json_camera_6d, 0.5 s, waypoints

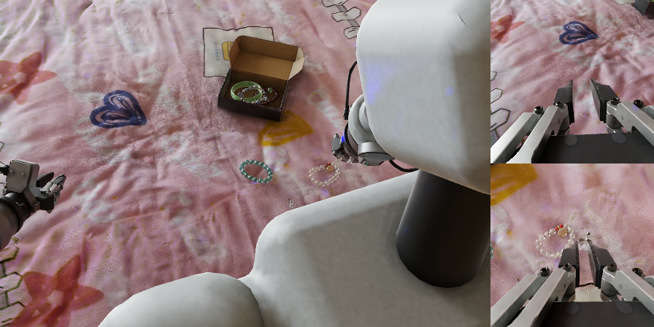R 213 -8 1120, 5 23 97, 99 10 -7, 15. L -359 27 1041, 15 -31 94, 98 16 -11, 19. Camera 1021, -1 -54 -84
{"right": {"position": [0.213, -0.008, 1.120], "rotation": [0.110, -0.969, 0.223, 0.993, 0.096, -0.070], "gripper": 0.015}, "left": {"position": [-0.359, 0.027, 1.041], "rotation": [0.119, -0.936, -0.332, 0.981, 0.163, -0.107], "gripper": 0.019}}

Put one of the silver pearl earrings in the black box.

{"right": {"position": [0.163, -0.059, 1.149], "rotation": [-0.020, -0.978, 0.207, 0.999, -0.013, 0.036], "gripper": 0.000}, "left": {"position": [-0.359, 0.027, 1.042], "rotation": [0.119, -0.936, -0.332, 0.981, 0.163, -0.107], "gripper": 0.021}}
